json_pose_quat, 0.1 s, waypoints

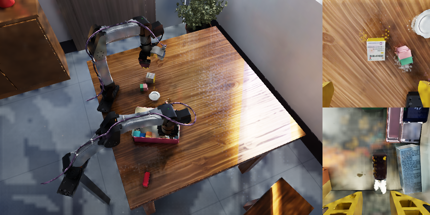R 396 63 61, -6 15 -99, 98 17 -3, 25. L 204 433 173, 9 0 -100, 0 -100 0, 93. Camera 495 -430 1084, -14 53 -84, 97 24 -1
{"right": {"position": [0.396, 0.063, 0.061], "rotation": [0.074, -0.643, -0.761, -0.039], "gripper": 0.025}, "left": {"position": [0.204, 0.433, 0.173], "rotation": [0.001, 0.999, -0.001, 0.046], "gripper": 0.093}}

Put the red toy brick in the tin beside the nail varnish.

{"right": {"position": [0.389, 0.022, 0.107], "rotation": [0.068, -0.639, -0.764, -0.053], "gripper": 0.026}, "left": {"position": [0.205, 0.433, 0.173], "rotation": [0.000, 0.999, 0.001, 0.047]}}
